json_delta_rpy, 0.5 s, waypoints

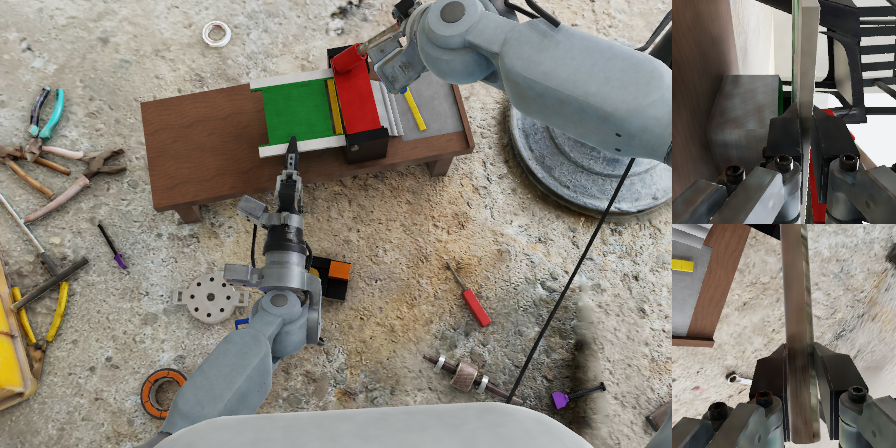R 682 -128 325, 61 8 -79, 64 55 54, 15. L 551 52 202, 99 -11 1, -1 1 100, 6. Camera 104 7 1197, 29 -2 -96, -5 -100 0

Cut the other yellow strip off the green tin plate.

{"right": {"position": {"x": -0.1, "y": -0.1, "z": -0.1}, "rotation": {"roll": -0.1, "pitch": 0.0, "yaw": 0.0}, "grip": 0.00}, "left": {"position": {"x": 4.7, "y": -14.0, "z": -3.7}, "rotation": {"roll": 0.4, "pitch": 0.5, "yaw": 1.4}, "grip": 0.00}}
